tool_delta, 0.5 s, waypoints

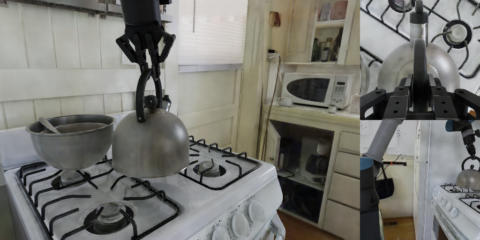R -68 14 535, 8 94 32, 98 -1 -22, 15. Camera 315, 0 23 97, 100 0 0

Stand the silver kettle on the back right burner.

R545517517501500496485
